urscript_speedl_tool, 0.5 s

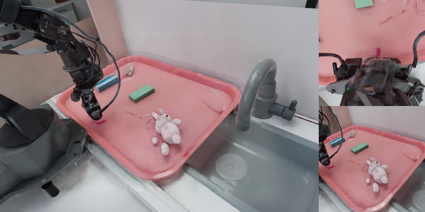R -194 266 350, -1 100 -1, 46 0 -89, 33. Camera 316, -10 64 76, 99 16 0

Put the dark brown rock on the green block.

speedl(in_tool([0.045, -0.008, -0.010, 0.00, 0.01, -0.20]), a=5)
rq_move(255)
